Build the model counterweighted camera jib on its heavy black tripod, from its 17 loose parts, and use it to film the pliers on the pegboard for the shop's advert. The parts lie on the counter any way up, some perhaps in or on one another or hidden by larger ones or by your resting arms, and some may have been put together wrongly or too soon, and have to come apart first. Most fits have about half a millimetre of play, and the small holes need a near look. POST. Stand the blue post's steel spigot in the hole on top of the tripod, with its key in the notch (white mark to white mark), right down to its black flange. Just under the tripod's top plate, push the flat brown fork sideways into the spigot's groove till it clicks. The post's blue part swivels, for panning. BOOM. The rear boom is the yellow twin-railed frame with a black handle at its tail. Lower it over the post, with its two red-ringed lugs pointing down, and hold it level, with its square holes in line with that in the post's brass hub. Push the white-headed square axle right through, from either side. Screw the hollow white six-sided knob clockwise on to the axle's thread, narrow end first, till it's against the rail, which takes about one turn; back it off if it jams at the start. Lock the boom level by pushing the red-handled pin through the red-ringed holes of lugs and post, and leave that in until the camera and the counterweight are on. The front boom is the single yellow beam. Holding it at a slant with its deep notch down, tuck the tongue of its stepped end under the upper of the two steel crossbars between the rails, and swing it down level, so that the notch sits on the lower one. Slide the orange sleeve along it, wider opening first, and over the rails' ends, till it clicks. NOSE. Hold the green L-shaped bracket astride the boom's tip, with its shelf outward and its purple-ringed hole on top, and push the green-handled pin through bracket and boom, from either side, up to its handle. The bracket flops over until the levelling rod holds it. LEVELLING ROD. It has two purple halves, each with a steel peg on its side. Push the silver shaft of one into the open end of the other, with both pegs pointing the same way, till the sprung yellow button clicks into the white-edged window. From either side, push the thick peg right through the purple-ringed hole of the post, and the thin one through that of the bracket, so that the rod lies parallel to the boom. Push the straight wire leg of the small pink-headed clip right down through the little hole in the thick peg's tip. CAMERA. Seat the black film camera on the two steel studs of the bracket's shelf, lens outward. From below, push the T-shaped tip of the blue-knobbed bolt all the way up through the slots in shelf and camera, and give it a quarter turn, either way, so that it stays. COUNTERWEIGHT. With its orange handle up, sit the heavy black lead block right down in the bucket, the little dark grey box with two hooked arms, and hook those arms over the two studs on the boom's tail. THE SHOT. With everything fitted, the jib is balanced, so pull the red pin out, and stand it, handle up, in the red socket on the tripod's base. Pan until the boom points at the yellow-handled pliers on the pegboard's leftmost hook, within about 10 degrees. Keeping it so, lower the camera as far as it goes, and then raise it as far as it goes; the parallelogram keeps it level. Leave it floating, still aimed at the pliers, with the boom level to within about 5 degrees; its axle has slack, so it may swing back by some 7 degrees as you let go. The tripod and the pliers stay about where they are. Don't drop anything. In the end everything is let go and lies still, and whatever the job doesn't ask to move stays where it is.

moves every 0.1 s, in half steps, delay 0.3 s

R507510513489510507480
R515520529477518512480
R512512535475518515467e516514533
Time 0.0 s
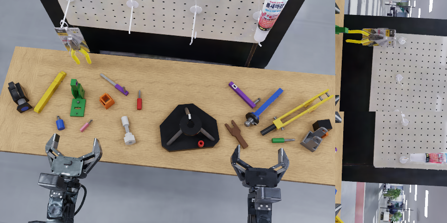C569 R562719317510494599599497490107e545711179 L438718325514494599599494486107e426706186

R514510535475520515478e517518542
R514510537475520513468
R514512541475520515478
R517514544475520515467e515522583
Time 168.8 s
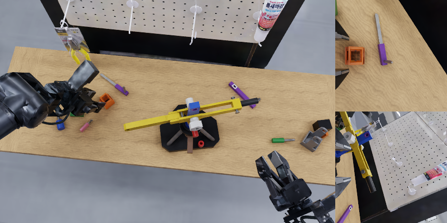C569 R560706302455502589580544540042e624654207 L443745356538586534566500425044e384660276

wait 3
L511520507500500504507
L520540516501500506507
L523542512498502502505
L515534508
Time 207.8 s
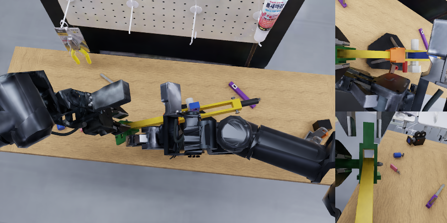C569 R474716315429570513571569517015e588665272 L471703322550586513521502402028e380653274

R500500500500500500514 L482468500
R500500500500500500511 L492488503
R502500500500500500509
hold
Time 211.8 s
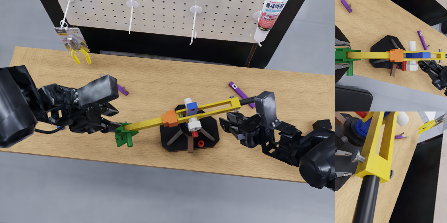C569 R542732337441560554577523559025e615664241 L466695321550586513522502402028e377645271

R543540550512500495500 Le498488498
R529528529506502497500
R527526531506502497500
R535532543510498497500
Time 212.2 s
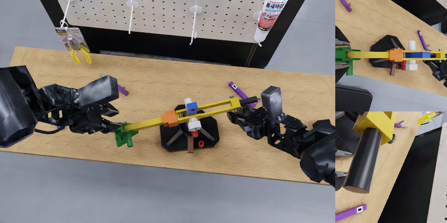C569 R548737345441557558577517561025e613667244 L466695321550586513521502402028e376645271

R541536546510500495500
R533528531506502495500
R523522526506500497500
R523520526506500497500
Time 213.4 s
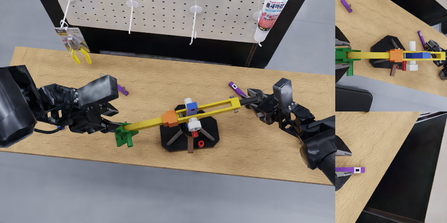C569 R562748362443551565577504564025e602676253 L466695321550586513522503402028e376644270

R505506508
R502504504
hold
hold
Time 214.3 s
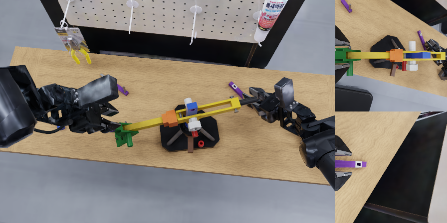C569 R564750365443550566577503564025e599679255 L466695321550586513522503402028e376644270

R492514519
R492510517
R497506510502500498474
R500500504502500500474
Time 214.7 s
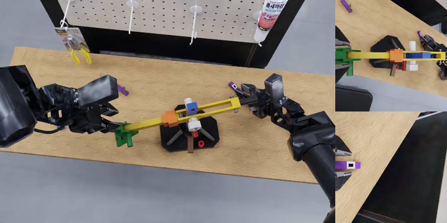C569 R559754370443550565577503564025e591682260 L466695321550586513522503402028e376644270

R502498502500502500486
R500500500500502500487
R500498500500500500487
R502500500500500500487
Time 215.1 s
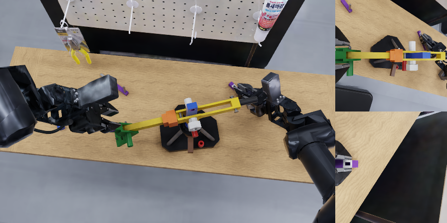C569 R558755372443550565576503564013e588683262 L466695321550586513522503402028e376644270

R502490500
R502480500
R500470502
R498466502
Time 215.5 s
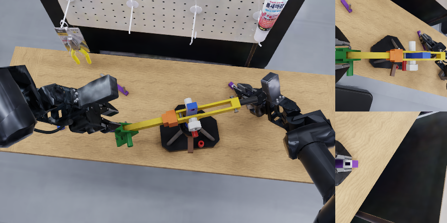C569 R558755371444550566577503564013e588683262 L466695321550586513522503402028e376644270

R498456502
R500446502
R498462502
R496484502
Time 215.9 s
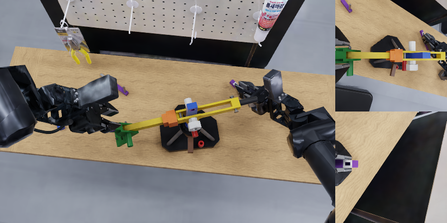C569 R558750371444550566577503564013e593680260 L466695321550586513522503402028e376644270

hold
hold
hold
L501486508500484500500
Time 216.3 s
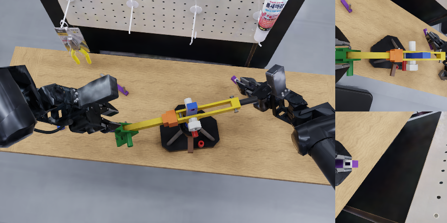C569 R558744372444550566577503564013e596677259 L466695321550586513522503402028e377644271

L501472514500468500500
L506462519502464498500
L504464520500464498500
L502464518500464498500
L502462520500462500500
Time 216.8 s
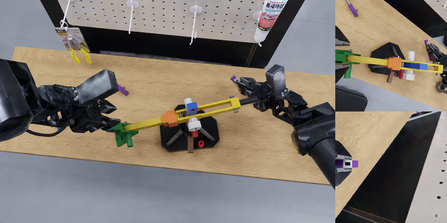C569 R558744372444550566577503564013e596677259 L466692323547586521537503407028e378643272

L502466518500462500500
L502466518500464500500e504470504
L502470518500464500500
L500472520500462500500
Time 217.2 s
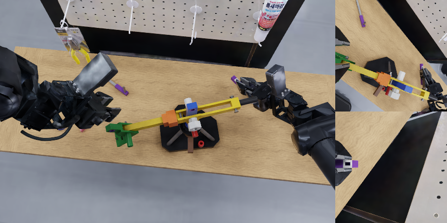C569 R558744372444550566577503564013e596677259 L466684327540586533562502422028e380641275

L504482516500464500500
L506488515500464500500
L508496515498464500500
L508500515500466500500
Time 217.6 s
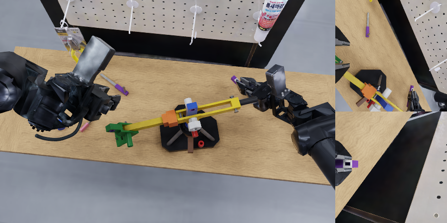C569 R558744372444550566577503564013e596677259 L466679330530586542580501440028e381637276

L512510515500466500500
L512518515498464500500
L514528515496464500500
L516532514498466498500e524498522
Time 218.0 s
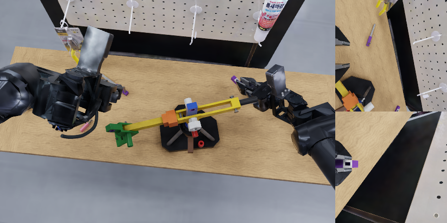C569 R558744372444550566577503564013e596677259 L466677335515585550595501469028e383637278

L516540516498466500500e529496523
L514540521500466502500
L518548522500464500500
L518560520498464500500
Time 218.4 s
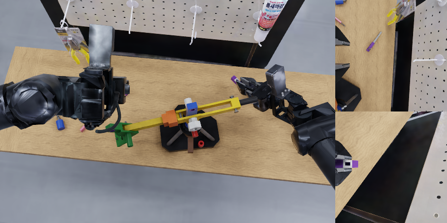C569 R558744372444550566577503564013e596677259 L468682340501586551600500498028e388638282

L518568518496466500500e552506533
L518572520496466500500e556502532
L512540515500480502500
L513542513500482500500
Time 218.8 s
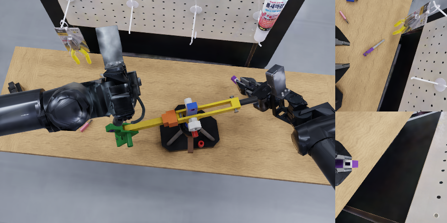C569 R558744372444550566577503564013e596677259 L470692345487586549597499526028e396641288

L512558521500472500500
L511554513498478500500e548498521
L513554513498480500500e550496519
L509552525500474502500
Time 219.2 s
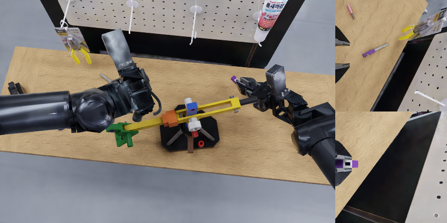C569 R558744372444550566577503564013e596677259 L472702350478586546589499545028e405643293

L512552517498478502500
L510558515498480500500
L506566519500476500500e558518512
L504572520498474500500e563518509
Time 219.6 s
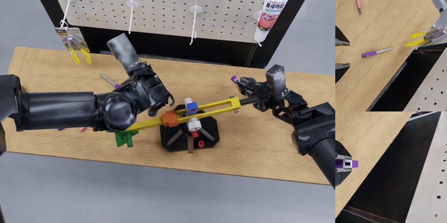C569 R558744372444550566577503564013e596677259 L473713354470586540580499561028e416645297

L501564524500482502500
L494566523500486500500
L488570517498488500500
L493550511498492500500
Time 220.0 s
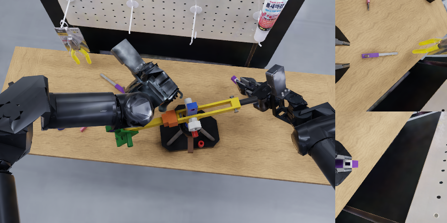C569 R558744372444550566577503564013e596677259 L474724357464587534569500573028e425649298

L493542507
L491538509
L489536507
L492530505
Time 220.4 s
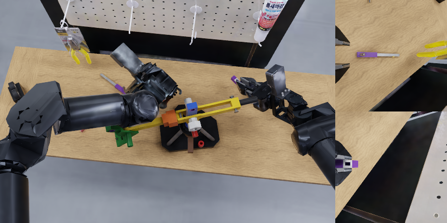C569 R558744372444550566577503564013e596677259 L471736362461587531562500579028e431657298

L494524503
L496520502
L498516502
L498516500
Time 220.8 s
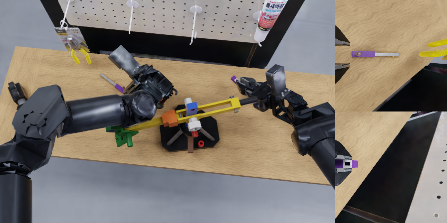C569 R558744372444550566577503564013e596677259 L469742364461587531562500579028e432660297

L498516502
L498516502
L500512500
L502508498
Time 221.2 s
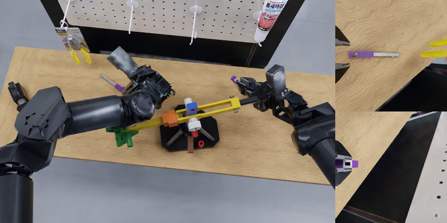C569 R558744372444550566577503564013e596677259 L468745365461587531562500579028e432662297

L504504498
L506504497
L506504497
L504502498
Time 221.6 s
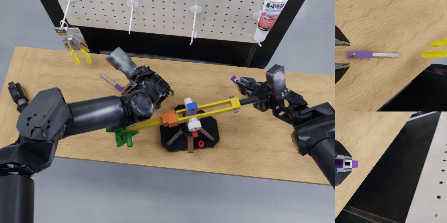C569 R558744372444550566577503564013e596677259 L467747366461587531562500579028e433663296

L504502498
L504502498
L504502498
L504502498
L504502498
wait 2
L492522505
L483542510
L477544509
L476542505
L476540499
L477542494
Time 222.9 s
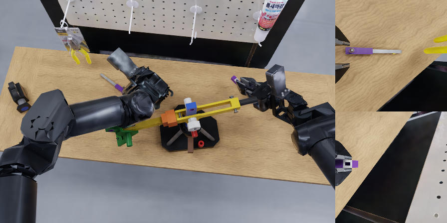C569 R558744372444550566577503564013e596677259 L467750368463587532563498578028e434665296

L483536490496502504472
L484532486496502504472
L488528485496502504484
L482528486496502504494e497522492
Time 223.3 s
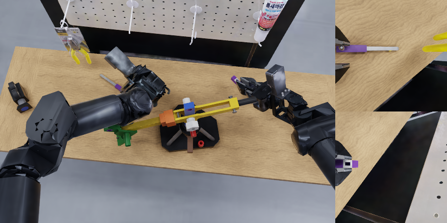C569 R558744372444550566577503564013e596677259 L465753371463587532562498578023e436666295

L480524486496500504494
L480524486496498504494
L482514486496498504494
L482506486496498504494
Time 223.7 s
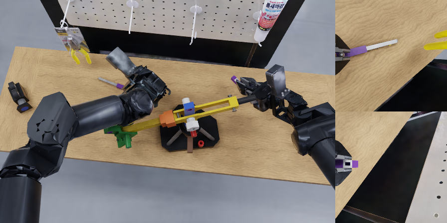C569 R558744372444550566577503564013e596677259 L466753371463587533563498578007e436667295

L483492488
L485482494
L482464500
L480452504
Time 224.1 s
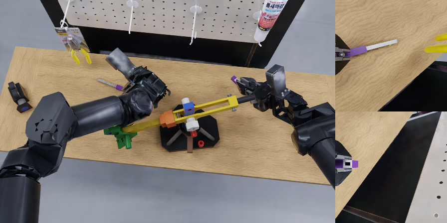C569 R558744372444550566577503564013e596677259 L465753369462587532563499578007e436667295

L485468506
L495486507
L496496502
L496496502
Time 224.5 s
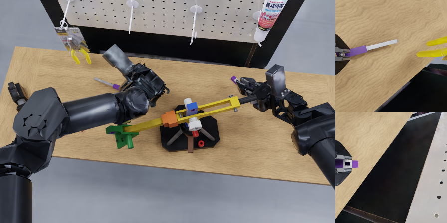C569 R558744372444550566577503564013e596677259 L464746368461587530563501578007e431663296

L496496502
L496496504
L496496504
L496496504
L496496502
L496496502
L498498502
L498498502
L498498502
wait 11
L496492504498490496514
L493484507497478492512
L491482507497474490518
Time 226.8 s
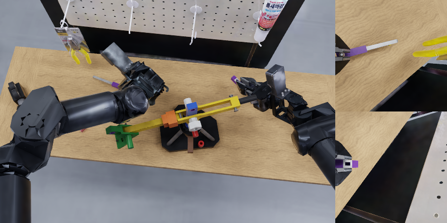C569 R558744372444550566577503564013e596677259 L463745368461587531562500578007e431662297

L494486503495476490511
L494488503495476490507
L494488501495476490500
L496494498497486494500
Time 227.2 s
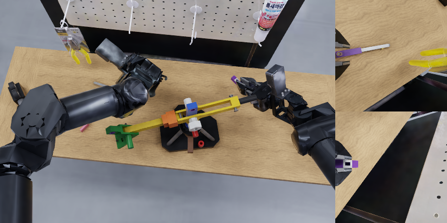C569 R558744372444550566577503564013e596677259 L461742370461589523550499587022e432661297

hold
L502504498
L502504498
L502504498
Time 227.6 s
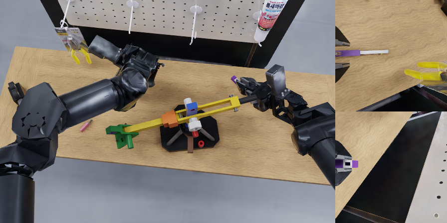C569 R558744372444550566577503564013e596677259 L460740370463591516538499592026e434661297

L502504496
L502504496
L502504498
L500504498
L500504498
L502504496
L502504496
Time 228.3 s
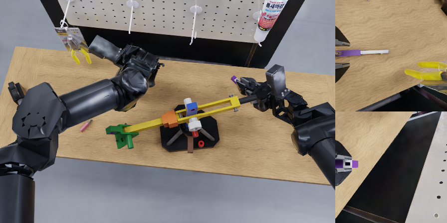C569 R558744372444550566577503564013e596677259 L460740370463591516538499592026e434661297

L502504498
L500504498
L500504498
L502504496
L502504496
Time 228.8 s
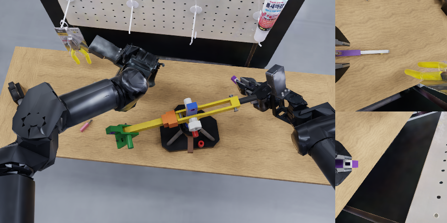C569 R558744372444550566577503564013e596677259 L460740370463591516538499592026e434661297

L502504498
L500504498
L500504498
L502504496
L502504496
